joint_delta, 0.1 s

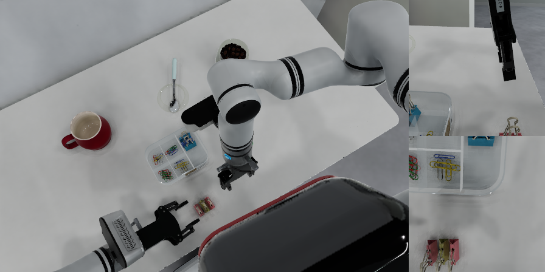R joints 55 101 -136 -91 70 91 76, 193 -94 95, -21 0 -98, 0 -100 0, 52. L joints -10 -96 131 66 -120 -56 116, 193 48 69, -1 -84 -54, -100 1 0, 42. Camera 124 46 806, 27 -18 -95, -55 -83 0

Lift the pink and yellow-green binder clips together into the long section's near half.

R519523501523498499508501 L500503499501499498500501
